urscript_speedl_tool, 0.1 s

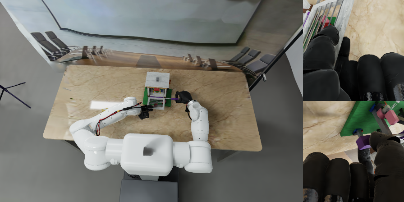R 168 1201 658, -86 50 14, -17 -1 -99, 10, tips 14 -134 183, 14 -155 183, -3 -130 114, 11 -124 105, 25 -126 96. L -8 1173 570, 77 21 60, -2 95 -30, 9, tips -6 147 196, -9 153 183, -25 138 99, -4 131 97, 12 130 94. Camera 1308, -1 88 47, 100 1 0

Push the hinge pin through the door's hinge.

speedl(in_tool([-0.011, -0.003, 0.023, 0.00, 0.00, 0.00]), a=5) # right
rq_move(255) # right
set_thumb([0.000, 0.000, 0.000]) # right
set_index([0.000, 0.000, 0.000]) # right
set_middle([0.000, 0.000, 0.000]) # right
set_ring([0.000, 0.000, 0.000]) # right
set_little([0.000, 0.000, 0.000]) # right
speedl(in_tool([0.000, 0.000, 0.000, 0.00, 0.00, 0.00]), a=5) # left
rq_move(229) # left
set_thumb([0.000, 0.000, 0.000]) # left
set_index([0.000, 0.000, 0.000]) # left
set_middle([0.000, 0.000, 0.000]) # left
set_ring([0.000, 0.000, 0.000]) # left
set_little([0.000, 0.000, 0.000]) # left
